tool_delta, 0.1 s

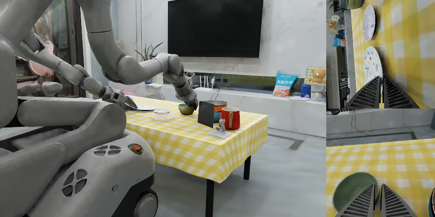R 166 293 1347, 36 64 68, 81 15 -57, 13. L -162 318 1442, 62 50 60, -37 86 -34, 5. Camera 338, 0 22 98, 100 0 0

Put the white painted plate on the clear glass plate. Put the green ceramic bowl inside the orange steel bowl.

R503500500500500500487 L503498501500501500495
